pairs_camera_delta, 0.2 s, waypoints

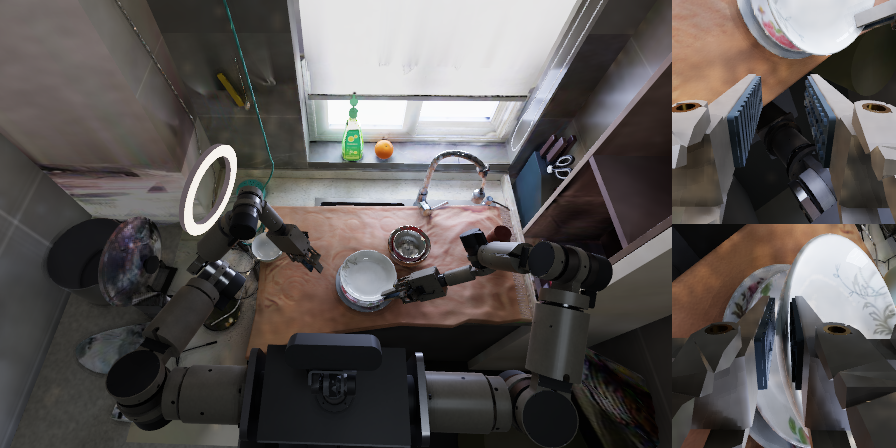R 160 223 1188, -78 33 53, -50 -84 -21, 8. L -62 124 1090, 44 60 67, 81 5 -58, 25. Camera 1238, -2 -50 -87

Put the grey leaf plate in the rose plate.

R: position x=+0 y=+3 z=+5 rotation rx=+0.1 ry=-0.1 rz=+0.0 grip=-8 | L: position x=+0 y=-1 z=+0 rotation rx=+0.1 ry=-0.1 rz=+0.0 grip=+1
